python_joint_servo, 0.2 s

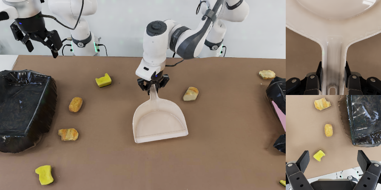R joints 0 -5 4 -93 -2 88 21, 529 -368 372, -1 -5 -100, -26 -96 5, 88. L joints -24 15 -21 -108 8 123 -57, 475 14 99, 1 1 -100, 21 -98 -1, 36. Camera 1075 -42 880, -60 1 -80, 0 100 2
right.servo_j([0.001, -0.080, 0.061, -1.621, -0.038, 1.540, 0.367])
right.gripper.move(0.088)
left.servo_j([-0.424, 0.253, -0.371, -1.889, 0.147, 2.146, -1.001])
left.gripper.move(0.036)

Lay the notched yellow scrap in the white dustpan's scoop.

right.servo_j([0.021, -0.262, 0.104, -1.956, -0.005, 1.701, 0.609])
left.servo_j([-0.402, 0.138, -0.385, -1.864, 0.074, 2.010, -0.870])
left.gripper.move(0.000)
